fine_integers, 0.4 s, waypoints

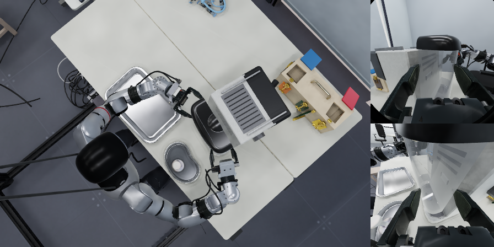R 319 -205 192, 53 82 -23, 85 -53 6, 62. L 348 -44 239, 20 -94 27, -97 -23 -6, 67. Camera 163 -183 1356, 10 11 -99, 74 -67 0
31872,-20456,19170,-18120,-10680,-14865,6242,34787,-4447,23938,11156,-9547,15490,6697

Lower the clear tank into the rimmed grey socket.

31977,-20982,19841,-18181,-10784,-15225,2327,34908,-4866,24004,11097,-9887,15596,2660
